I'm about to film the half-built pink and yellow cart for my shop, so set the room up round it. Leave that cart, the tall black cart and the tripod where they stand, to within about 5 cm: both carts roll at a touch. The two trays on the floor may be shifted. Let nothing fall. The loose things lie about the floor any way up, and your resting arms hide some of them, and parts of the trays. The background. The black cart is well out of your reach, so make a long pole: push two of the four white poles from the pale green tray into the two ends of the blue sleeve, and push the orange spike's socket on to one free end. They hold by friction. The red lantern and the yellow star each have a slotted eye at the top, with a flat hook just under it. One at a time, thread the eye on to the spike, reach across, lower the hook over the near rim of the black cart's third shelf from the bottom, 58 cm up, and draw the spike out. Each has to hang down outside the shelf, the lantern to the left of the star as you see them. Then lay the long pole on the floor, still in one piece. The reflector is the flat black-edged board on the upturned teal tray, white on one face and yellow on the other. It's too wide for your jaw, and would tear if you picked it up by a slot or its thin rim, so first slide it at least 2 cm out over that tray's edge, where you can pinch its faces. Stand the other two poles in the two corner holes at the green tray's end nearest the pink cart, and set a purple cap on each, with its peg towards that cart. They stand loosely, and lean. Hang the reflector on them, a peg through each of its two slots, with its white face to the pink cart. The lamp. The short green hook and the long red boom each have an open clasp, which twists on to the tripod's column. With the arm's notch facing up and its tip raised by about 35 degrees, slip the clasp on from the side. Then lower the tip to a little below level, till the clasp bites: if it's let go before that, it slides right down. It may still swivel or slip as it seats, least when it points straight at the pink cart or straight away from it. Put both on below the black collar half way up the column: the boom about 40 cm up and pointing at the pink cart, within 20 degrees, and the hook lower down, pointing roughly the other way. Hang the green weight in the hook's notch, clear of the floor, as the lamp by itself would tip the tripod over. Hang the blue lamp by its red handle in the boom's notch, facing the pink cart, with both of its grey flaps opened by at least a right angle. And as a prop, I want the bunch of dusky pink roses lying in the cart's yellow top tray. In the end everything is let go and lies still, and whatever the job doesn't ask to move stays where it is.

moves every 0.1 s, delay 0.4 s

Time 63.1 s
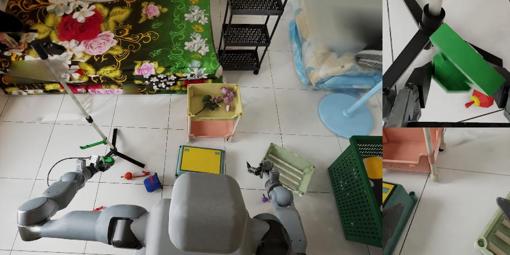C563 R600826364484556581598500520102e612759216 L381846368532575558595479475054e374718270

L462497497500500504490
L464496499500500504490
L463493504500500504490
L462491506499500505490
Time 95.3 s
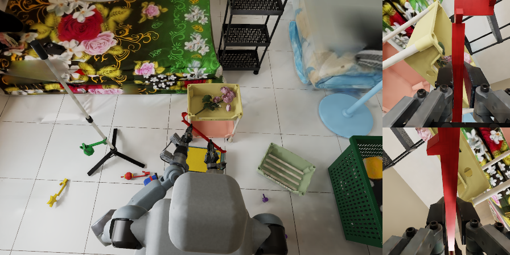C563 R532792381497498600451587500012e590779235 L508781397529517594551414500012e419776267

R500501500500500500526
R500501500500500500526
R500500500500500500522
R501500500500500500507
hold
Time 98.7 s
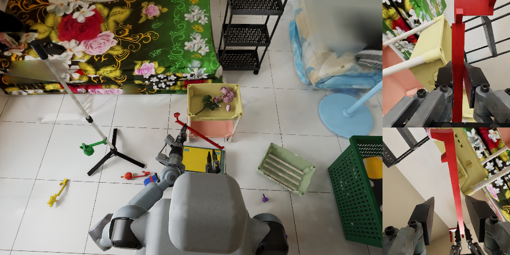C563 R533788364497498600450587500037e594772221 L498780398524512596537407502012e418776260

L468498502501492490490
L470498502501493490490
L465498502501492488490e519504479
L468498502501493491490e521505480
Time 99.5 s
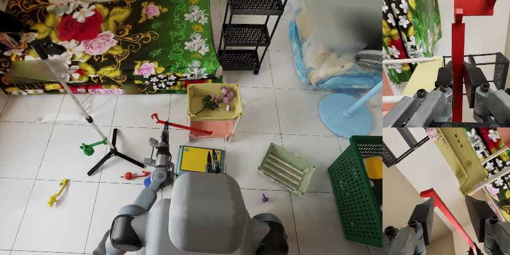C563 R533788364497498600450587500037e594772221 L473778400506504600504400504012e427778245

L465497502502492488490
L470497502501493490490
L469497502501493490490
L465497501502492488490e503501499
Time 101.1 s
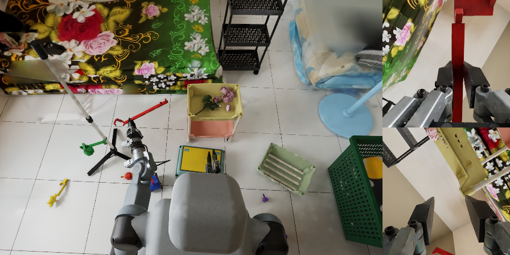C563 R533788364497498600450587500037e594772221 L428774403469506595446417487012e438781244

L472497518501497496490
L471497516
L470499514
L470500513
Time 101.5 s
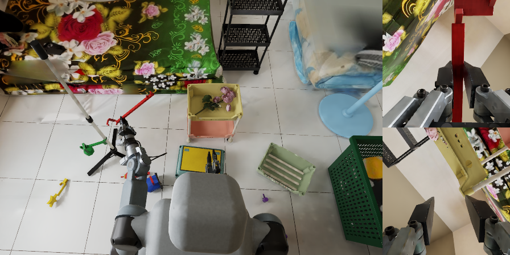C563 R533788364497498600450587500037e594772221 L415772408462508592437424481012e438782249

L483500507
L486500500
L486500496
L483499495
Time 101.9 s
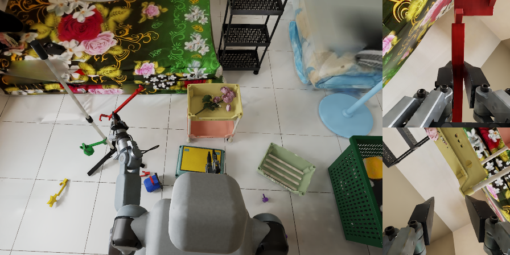C563 R533788364497498600450587500037e594772221 L405772413462508592437425480012e435783254

L486500496e503500497
L489500497e504501498
L489501496
L491500497
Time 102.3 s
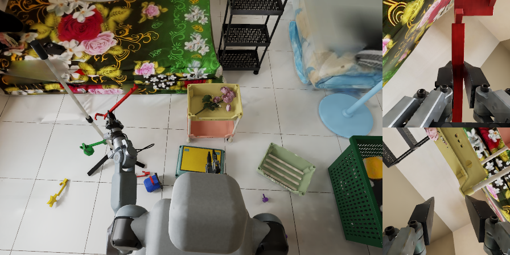C563 R533788364497498600450587500037e594772221 L400771413462508592437425480012e434782255

L491501497
L491500497
L493500498
L496500499
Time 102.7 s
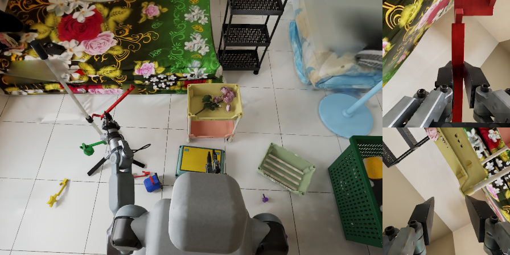C563 R533788364497498600450587500037e594772221 L397772412462508592437425480012e434782254

Le504501500
Le505501500
hold
hold
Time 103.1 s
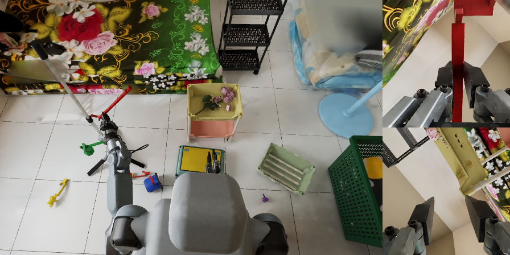C563 R533788364497498600450587500037e594772221 L395772411462508592437425480012e433782254

hold
L501500491
L503500483501501501490
L504500482
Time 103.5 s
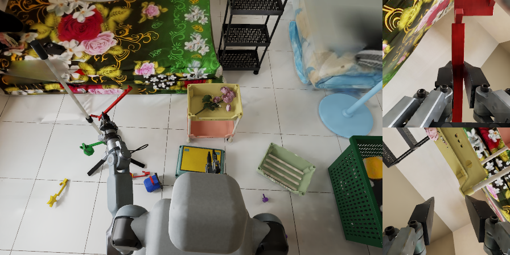C563 R533788364497498600450587500037e594772221 L395772411462508592437425480012e434782252

L502499484501500501490
L503497487
L504498487
L504498487
L504498487
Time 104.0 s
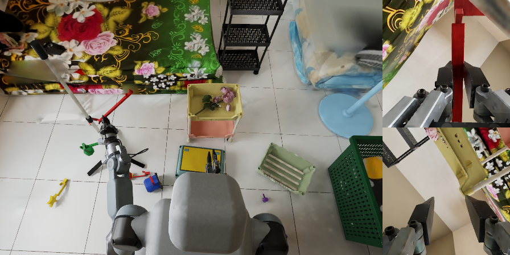C563 R533788364497498600450587500037e594772221 L396772406463507592437425480012e435781247

L503501492499500506490
L503504497497500513490e481493494
L505509501495501515490e476491496
L505512501494501514490
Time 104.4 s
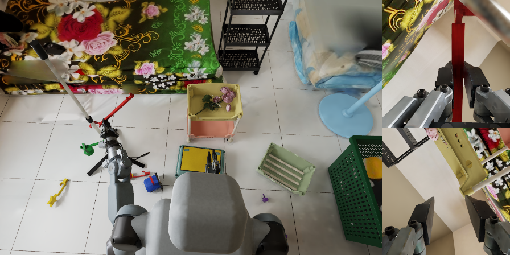C563 R533788364497498600450587500037e594772221 L397772400462506592439424480012e434780243

L504512501495500514490
L504511501495500515490
L503512500495501514490
L502511500495501514490
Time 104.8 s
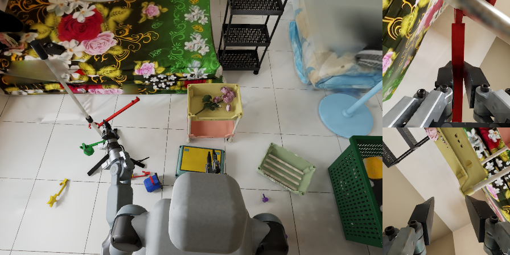C563 R533788364497498600450587500037e594772221 L398774400461504592453413484012e430778241

L501511499495500515490
L502512500495500514490
L501512499495500513490e498499500
L500510499495500513490e501500499
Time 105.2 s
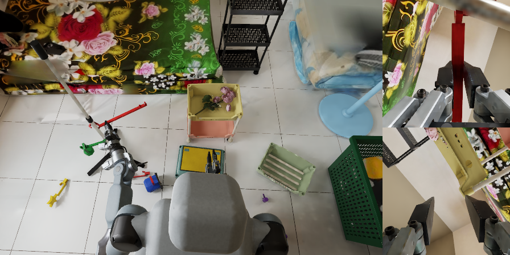C563 R533788364497498600450587500037e594772221 L398778400460502592475404491012e425776241

L500508499496500508490
L500507499497500507490
L500506499497500508490
L500508499497500509490e505502499
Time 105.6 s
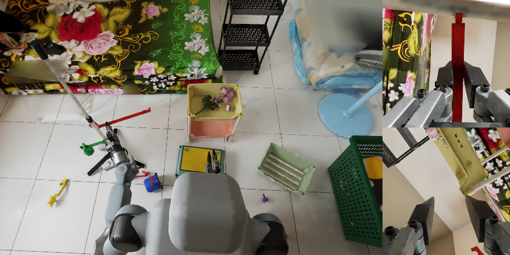C563 R533788364497498600450587500037e594772221 L397782400460500592492400497012e422775241

L500508500497501509490e508503499
L499506500498500504490
L499506499
L500505499
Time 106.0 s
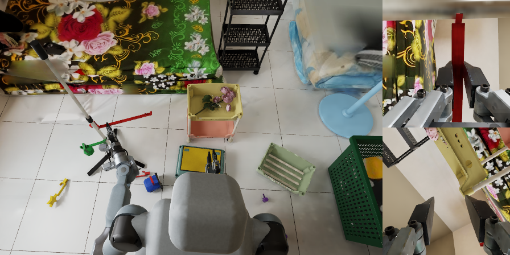C563 R533788364497498600450587500037e594772221 L397784400460499592504400501012e422775241

L500505499
L500505499
L500505499
L500505499
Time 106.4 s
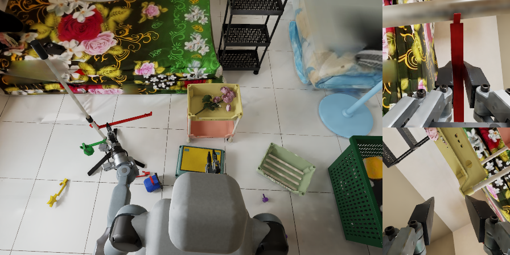C563 R533788364497498600450587500037e594772221 L397784400460498592508400501013e424775241

L500505499
L500504500499500500534
L500504500499500500534
L500503499499500500528
L501500500500501500510
hold
L500498500
L500498500
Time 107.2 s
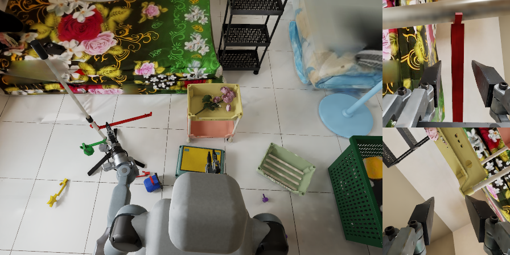C563 R533788364497498600450587500037e594772221 L396785400460500592507400503044e424775241

L500498500
L506496487
L511494477
L512494475
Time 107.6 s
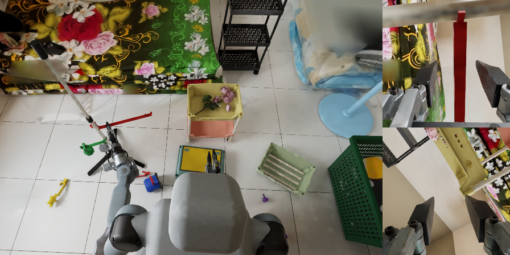C563 R533788364497498600450587500037e594772221 L397786400461500592507400503045e424775239

L507494485e515501485
L505493488e516502487
L504492488
L505491488
L504493490
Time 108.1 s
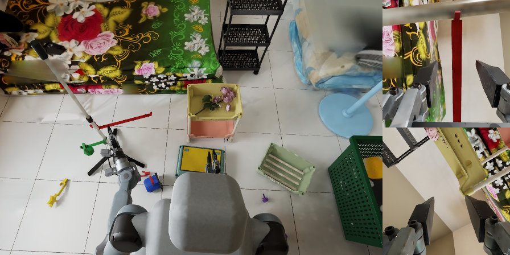C563 R533788364497498600450587500037e594772221 L401785392461500592507400503045e426773233

L503494492
L503494493
L503493493e507499493
L503494493e507499493
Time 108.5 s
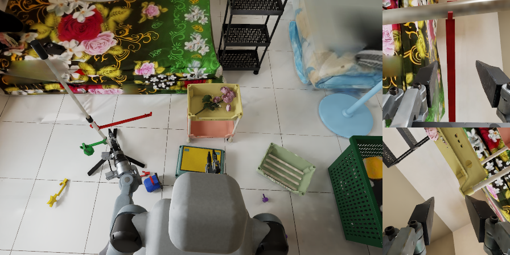C563 R533788364497498600450587500037e594772221 L403783388461500592507400503045e429773229

L502495494
L501495496
L501496498
L500496499
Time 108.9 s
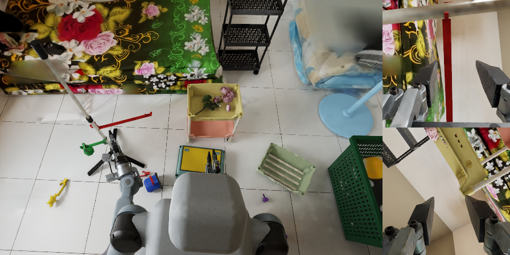C563 R533788364497498600450587500037e594772221 L404782385461500592507400503045e430772226

L500497500
L500497500
L500497500
L500497500
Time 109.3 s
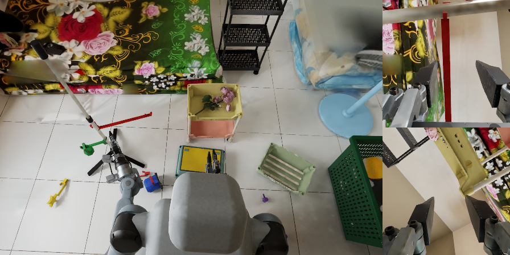C563 R533788364497498600450587500037e594772221 L404782384461500592507400503045e431772225

L500497500
L500498500
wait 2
L500498500500500502500e498499500
L501497501499502505500e491496499
L503496503498506508500e481490497
L506496504496510512500e471484496
L509496504494513517500e463478495
L512498504493515520500e456472497
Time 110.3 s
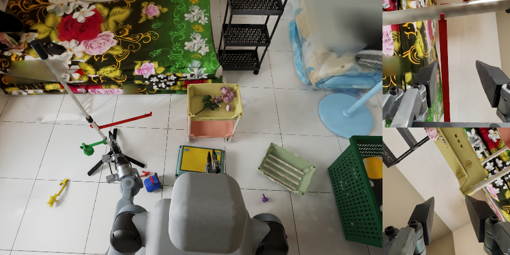C563 R533788364497498600450587500037e594772221 L404780385461499592510401503045e428771225

L517502503491518522500e451465499
L523507502489521525500e448458503
L528513500488523527500e447453509
L533520497487525528500e447448516
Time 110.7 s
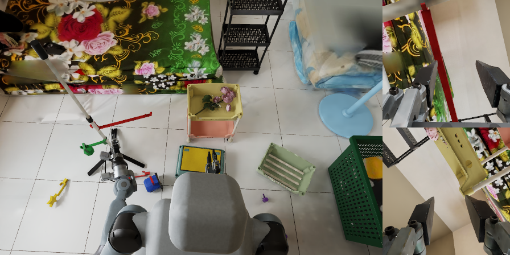C563 R533788364497498600450587500037e594772221 L409779387482500598536407506045e413760225

L536528492485527529500e449443523
L537535486484529529500e453440531
L536541480483530529500e458439539
L534546473483531529500e465440547
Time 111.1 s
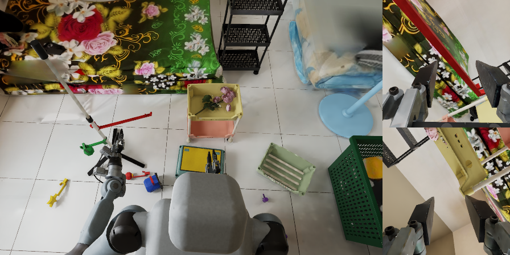C563 R533788364497498600450587500037e594772221 L419783387509513599567426503045e395745229

L530549468484531529500e473443554
L526551463484531528500e481447560
L520551459484530527500e489452564
L515548458485530526500e496459565
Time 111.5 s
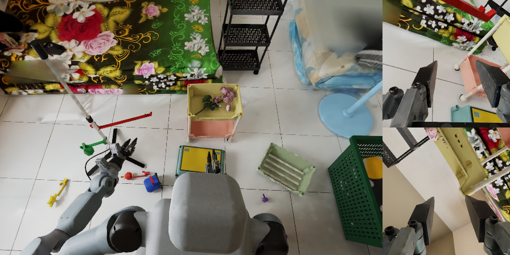C563 R533788364497498600450587500037e594772221 L435800378539549578590462479045e377719247

L511544458486529525500e503466566
L510540460488528522500e509474564
L504535463490526520500e513479559
L503531466491524517500e516485555
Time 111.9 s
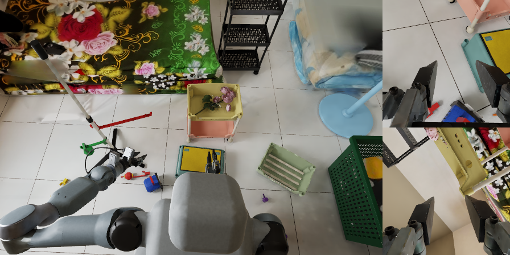C563 R533788364497498600450587500037e594772221 L441817364542576550585486450045e372702268

L502525471492521515500e518490548
L501520477494518513500e517494540
L502516482496514510500e515497532
L501511487497510507500e512499523
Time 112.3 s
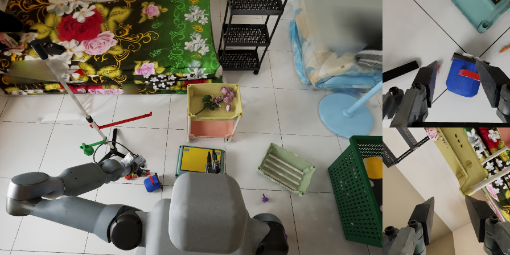C563 R533788364497498600450587500037e594772221 L444832349530593521560499420045e377692293

L501506491498507503500e507499513
L501502496499503501500e503500505
L500502498
L499502498
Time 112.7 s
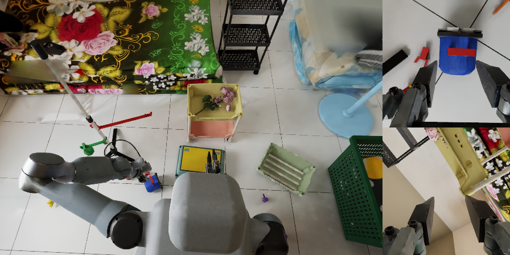C563 R533788364497498600450587500037e594772221 L444837343521597512545501411045e382691304

hold
hold
hold
L510509505497500505479
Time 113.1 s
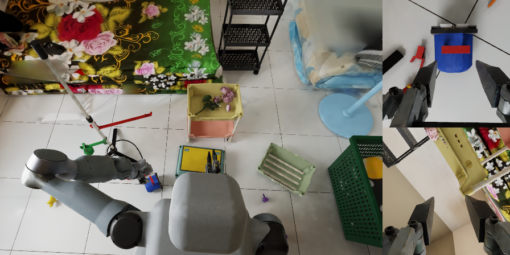C563 R533788364497498600450587500037e594772221 L445838342520597510543501410045e383691308

L521517510495500510479
L526515513496501509485
L520522508496501508500e540513545
L515530507497500508500e545516544
L509520505498501505500
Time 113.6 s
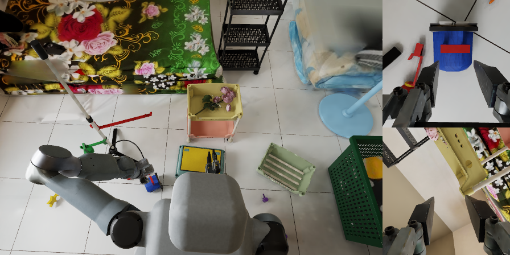C563 R533788364497498600450587500037e594772221 L450842344512599506543500410027e391693318

L502520502
L499525502
L499531499e523517516
L499531500e524516516
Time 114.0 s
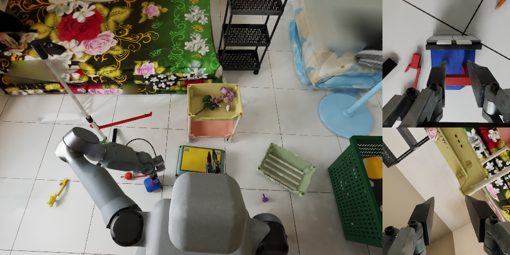C563 R533788364497498600450587500037e594772221 L455849346504600502543500410025e403698332

L501519503
L506508505
L512501507
L513500508e517498510
